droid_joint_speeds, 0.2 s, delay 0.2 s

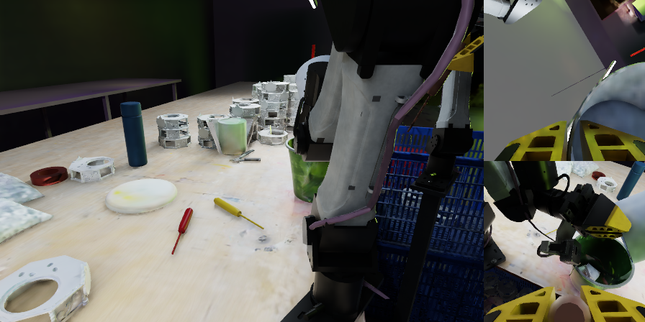R joints 125 74 82 -80 64 57, -11 -37 327, 66 63 -41, 74 -64 21, 17. L joints -48 75 18 76 34 116, 156 -1 272, 10 -96 27, 62 -15 -77, 8. Camera -124 629 342, 65 -68 -35, -72 -69 0

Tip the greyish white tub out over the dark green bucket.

[0.00, 0.00, 0.00, 0.00, 0.00, 0.00, 0.98, 0.01, 0.00, 0.00, 0.01, 0.01, 0.00, 1.00]
